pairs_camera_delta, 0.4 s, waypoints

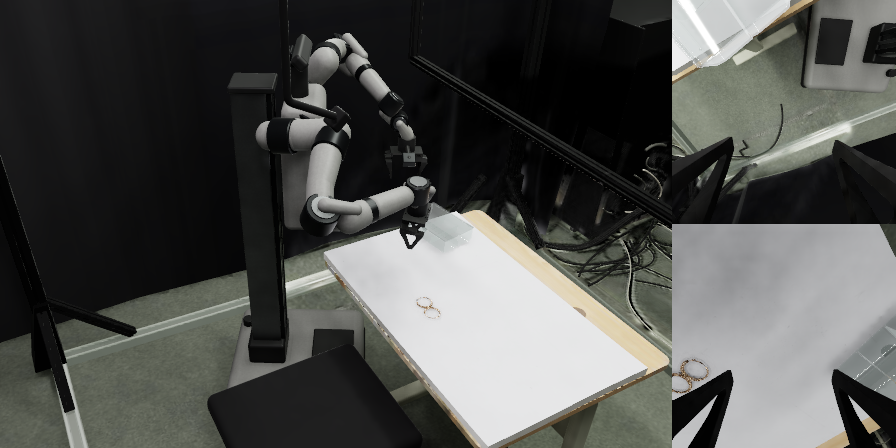R 221 35 1904, -5 79 61, 27 -58 77, 87. L 227 -161 2190, -1 89 46, -100 -1 0, 87. Base. Camera 1220, 0 -83 -56

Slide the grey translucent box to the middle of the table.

R: position x=+29 y=+14 z=+18 rotation rx=+4.1 ry=+14.8 rz=+15.2 grip=-10 | L: position x=+24 y=+18 z=+4 rotation rx=-12.3 ry=-1.8 rz=-3.7 grip=-12 | base forward=+0 left=+0 turn_left=+0.0
